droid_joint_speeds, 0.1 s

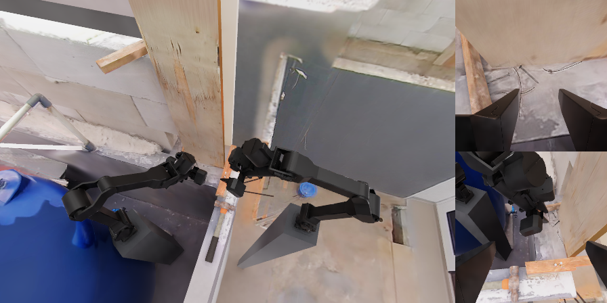R joints -1 70 74 -45 0 -1, 143 -56 287, 31 69 -65, 92 -40 1, 86. L joints -8 89 45 -10 -18 -22, 256 101 69, 58 -29 -77, -45 -89 -1, 36. Camera -176 -35 975, 49 -3 -87, -5 -100 1

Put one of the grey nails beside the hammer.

[0.00, 0.00, 0.00, 0.00, 0.00, 0.00, 0.00, 0.02, 0.32, 0.02, 0.22, -0.02, -0.05, 0.61]
